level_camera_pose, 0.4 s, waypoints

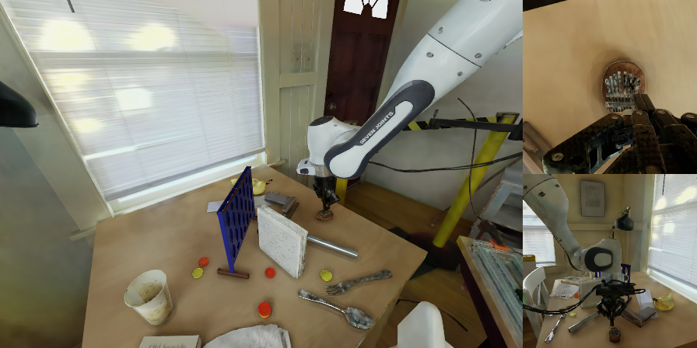R 222 472 587, 17 98 7, 36 1 -93, 3. Camera 537, -3 47 88, 100 6 0
R555618397517598507536501407003

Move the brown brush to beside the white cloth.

R554619401515599506535500406064
